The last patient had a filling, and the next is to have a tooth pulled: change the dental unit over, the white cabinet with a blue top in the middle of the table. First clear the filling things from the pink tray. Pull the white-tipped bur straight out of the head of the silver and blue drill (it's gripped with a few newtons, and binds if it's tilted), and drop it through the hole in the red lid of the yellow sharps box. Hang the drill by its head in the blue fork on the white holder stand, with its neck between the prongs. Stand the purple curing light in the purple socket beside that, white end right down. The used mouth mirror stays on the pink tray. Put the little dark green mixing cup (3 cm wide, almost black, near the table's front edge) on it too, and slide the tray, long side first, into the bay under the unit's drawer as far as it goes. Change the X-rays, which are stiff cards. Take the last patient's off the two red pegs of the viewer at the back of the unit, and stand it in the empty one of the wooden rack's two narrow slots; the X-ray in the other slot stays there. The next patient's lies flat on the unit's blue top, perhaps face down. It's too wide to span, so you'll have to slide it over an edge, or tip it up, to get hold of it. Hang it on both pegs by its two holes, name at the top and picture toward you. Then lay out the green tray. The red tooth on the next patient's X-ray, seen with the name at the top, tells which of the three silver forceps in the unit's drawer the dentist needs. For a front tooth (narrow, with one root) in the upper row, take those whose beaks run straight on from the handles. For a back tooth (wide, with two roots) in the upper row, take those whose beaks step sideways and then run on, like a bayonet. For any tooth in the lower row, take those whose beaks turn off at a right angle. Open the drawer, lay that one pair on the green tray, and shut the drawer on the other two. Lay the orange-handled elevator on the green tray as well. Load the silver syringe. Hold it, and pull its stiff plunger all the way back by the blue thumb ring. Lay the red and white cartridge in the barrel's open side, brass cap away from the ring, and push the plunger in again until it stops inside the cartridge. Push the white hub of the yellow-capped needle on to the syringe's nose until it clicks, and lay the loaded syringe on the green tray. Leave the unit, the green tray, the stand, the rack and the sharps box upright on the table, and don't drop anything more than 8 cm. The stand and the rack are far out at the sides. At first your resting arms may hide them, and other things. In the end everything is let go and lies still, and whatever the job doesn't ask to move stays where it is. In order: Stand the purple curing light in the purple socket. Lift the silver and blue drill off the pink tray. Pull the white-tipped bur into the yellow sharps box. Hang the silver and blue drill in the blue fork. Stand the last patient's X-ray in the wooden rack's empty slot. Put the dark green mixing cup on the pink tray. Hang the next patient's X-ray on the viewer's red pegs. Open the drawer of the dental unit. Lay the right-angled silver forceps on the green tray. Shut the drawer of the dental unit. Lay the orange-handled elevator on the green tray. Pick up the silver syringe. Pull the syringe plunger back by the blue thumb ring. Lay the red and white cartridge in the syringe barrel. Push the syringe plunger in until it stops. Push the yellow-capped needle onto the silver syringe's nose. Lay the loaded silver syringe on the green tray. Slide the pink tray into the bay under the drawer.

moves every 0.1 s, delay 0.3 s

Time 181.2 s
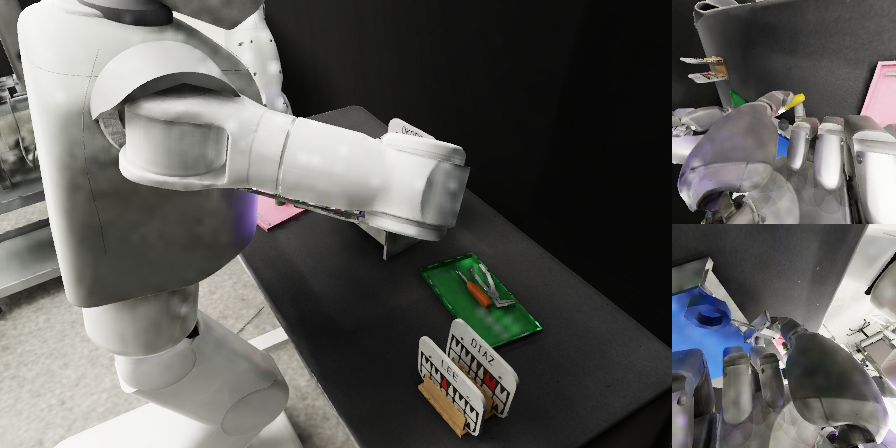C539 R507678474488599500467496406015e521592378 L480679483499581442529556578009e443560530

L499500502
L499500502
hold
hold
